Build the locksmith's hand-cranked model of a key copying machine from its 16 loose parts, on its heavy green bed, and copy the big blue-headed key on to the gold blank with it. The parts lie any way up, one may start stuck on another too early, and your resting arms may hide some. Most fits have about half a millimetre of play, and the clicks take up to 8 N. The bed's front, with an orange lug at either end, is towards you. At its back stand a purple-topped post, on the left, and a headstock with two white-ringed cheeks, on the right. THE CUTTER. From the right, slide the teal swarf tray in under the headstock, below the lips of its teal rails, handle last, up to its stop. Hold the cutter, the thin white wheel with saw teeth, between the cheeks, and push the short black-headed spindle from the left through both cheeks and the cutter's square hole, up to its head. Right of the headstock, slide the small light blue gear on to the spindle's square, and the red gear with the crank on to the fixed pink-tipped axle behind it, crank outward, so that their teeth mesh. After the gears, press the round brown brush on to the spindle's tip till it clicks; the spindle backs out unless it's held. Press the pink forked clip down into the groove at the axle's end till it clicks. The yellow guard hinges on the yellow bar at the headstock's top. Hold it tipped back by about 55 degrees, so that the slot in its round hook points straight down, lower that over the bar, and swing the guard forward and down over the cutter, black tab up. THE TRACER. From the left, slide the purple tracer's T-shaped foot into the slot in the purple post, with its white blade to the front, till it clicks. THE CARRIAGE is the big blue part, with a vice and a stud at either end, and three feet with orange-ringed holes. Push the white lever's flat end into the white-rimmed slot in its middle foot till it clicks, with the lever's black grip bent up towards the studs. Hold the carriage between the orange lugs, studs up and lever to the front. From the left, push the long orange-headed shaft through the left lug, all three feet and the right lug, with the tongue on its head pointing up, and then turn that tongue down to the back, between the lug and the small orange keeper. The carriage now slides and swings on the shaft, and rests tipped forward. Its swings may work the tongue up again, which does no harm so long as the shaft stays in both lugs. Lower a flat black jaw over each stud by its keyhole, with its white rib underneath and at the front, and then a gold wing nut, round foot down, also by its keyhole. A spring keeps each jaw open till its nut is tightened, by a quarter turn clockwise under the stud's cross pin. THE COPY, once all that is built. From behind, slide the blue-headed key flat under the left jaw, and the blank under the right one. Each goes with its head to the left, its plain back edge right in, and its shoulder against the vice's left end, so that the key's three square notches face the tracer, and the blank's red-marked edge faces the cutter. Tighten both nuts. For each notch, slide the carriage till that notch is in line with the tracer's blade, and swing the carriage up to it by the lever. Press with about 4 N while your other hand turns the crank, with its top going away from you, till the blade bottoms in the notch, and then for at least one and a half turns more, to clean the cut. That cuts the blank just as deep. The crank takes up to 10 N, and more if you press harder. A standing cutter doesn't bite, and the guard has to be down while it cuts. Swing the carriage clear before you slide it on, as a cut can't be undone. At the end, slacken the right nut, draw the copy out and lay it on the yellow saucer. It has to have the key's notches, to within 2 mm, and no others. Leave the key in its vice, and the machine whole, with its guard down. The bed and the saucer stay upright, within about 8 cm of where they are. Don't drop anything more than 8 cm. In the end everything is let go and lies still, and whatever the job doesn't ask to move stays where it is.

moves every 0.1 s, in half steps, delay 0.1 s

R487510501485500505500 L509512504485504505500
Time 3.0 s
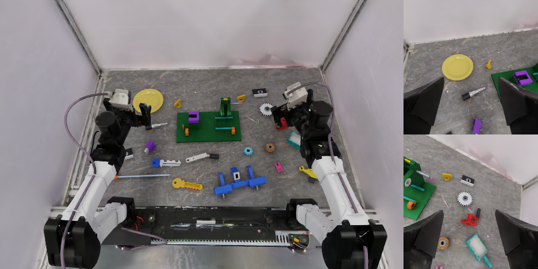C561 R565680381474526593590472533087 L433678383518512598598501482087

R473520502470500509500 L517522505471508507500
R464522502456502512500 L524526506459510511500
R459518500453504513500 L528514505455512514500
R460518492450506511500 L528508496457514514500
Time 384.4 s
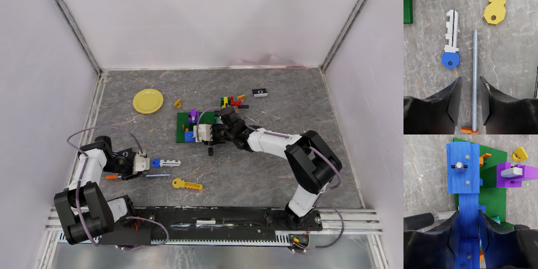C561 R495723374427561531500454589029 L436724334570569514505516401028

L493504491498504506500
L495502491498502506500
L498502490
L499500491
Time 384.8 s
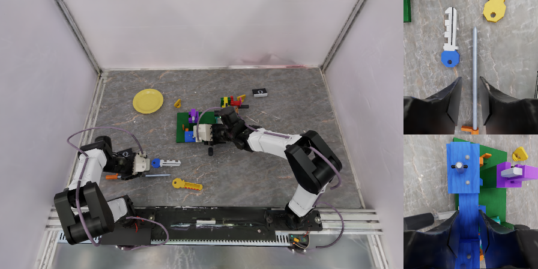C561 R495723374427561531500454589029 L435724334569571514503516401028

L501500492
L502500494
L502500496
hold
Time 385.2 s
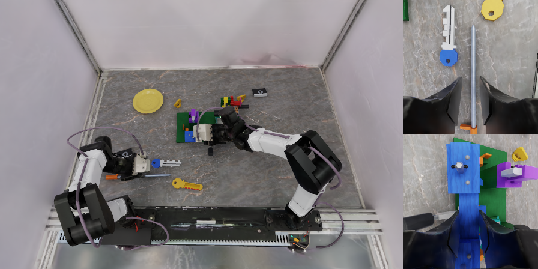C561 R495723374427561531500454589029 L435724333568572513503515401028

hold
hold
hold
L495496502483500499495
L490490504466498499495
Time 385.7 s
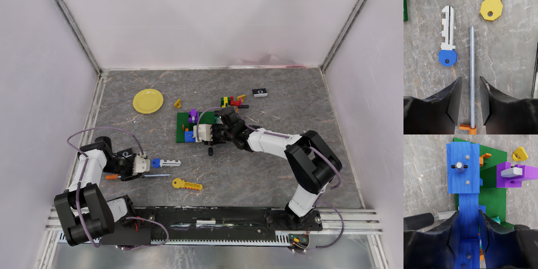C561 R495723374427561531500454589029 L435724333569572513503514401027

L484484513453498498495
L477474523452498499500
L478474521451498499500
L480472517450498500500
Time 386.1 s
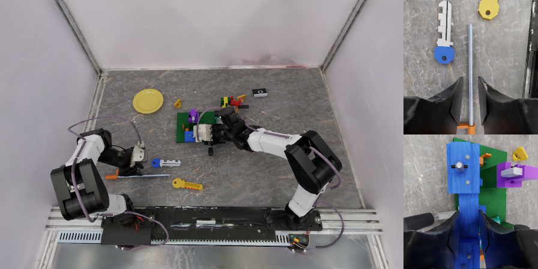C561 R495723374427561531500454589029 L432723335570571498503494400023

L488478508461498501500
L493488501465498500500
L496496498469498502500
L497498501473498502500
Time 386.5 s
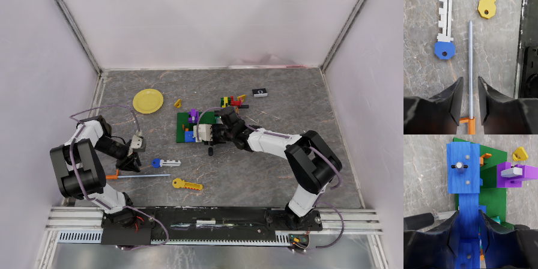C561 R495723374427561531500454589029 L430722337571569485504476403023

L498504504484498502500
L500504500492498503500
L503506499
L503512497
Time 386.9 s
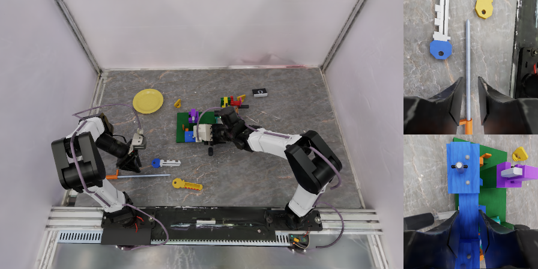C561 R495723374427561531500454589029 L430723337571568480504468405023

L503514499
L502512501
L501508503
L501506503
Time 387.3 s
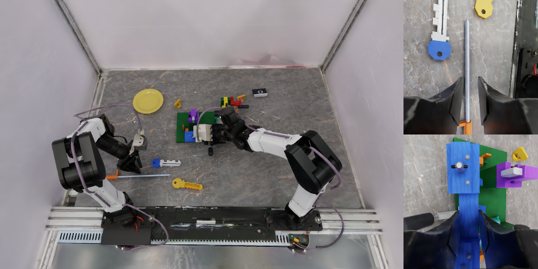C561 R495723374427561531500454589029 L431724337571568480504468405023

L502506501
L499504502
L499504502
hold
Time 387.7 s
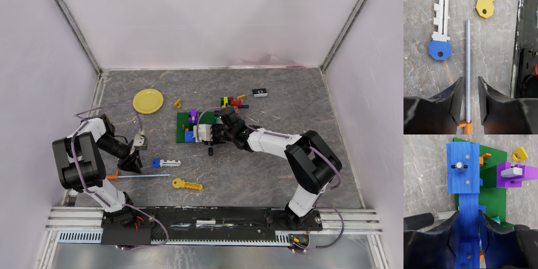C561 R495723374427561531500454589029 L431724337571568480505468405023

hold
hold
hold
hold
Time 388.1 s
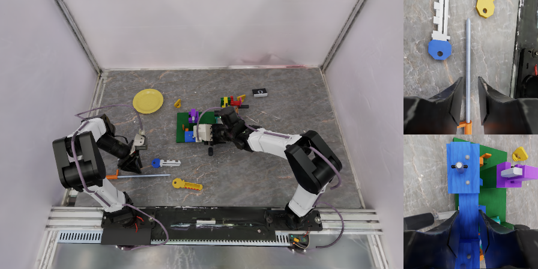C561 R495723374427561531500454589029 L431725337570568480505467406023

hold
L503490499516504503508
L504482495532504507508
L508476491544506510506
L510470491552508511500
L512474497554510510500
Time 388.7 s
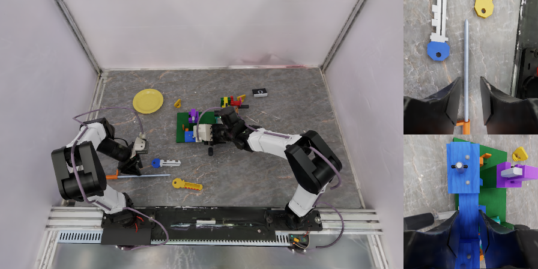C561 R495723374427561531500454589029 L432723335568572487505478403030

L512480497553510509500
L512484497553510509500
L513482501555510508500
L513492505550508506500
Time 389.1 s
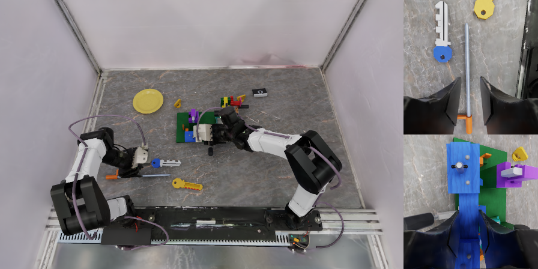C561 R495723374427561531500454589029 L434720332563577503502502400030

L514502508543508505500
L511506511530506502500
L508508517520504500500
L505508519513502499500
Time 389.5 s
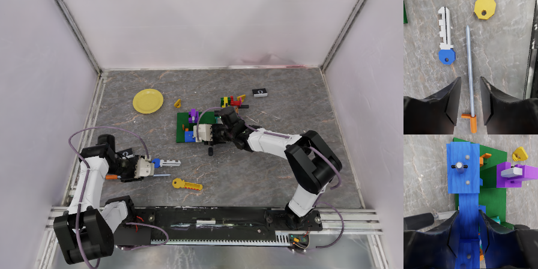C561 R495723374427561531500454589029 L435720330561578514498519402030

L507514518510502498500
L509516515508502497500
L506512516508500497500
L505504515508498497500
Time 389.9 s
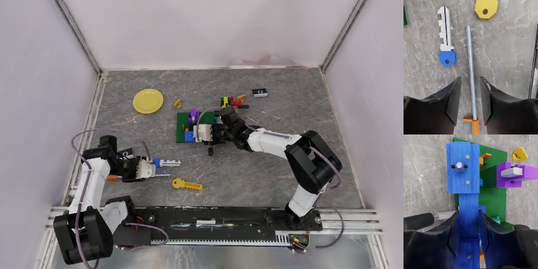C561 R495723374427561531500454589029 L436723331561578514496521402030

L503498514508498497500
L503496512506500496500
L504496510505500498500
L504496510505500498500
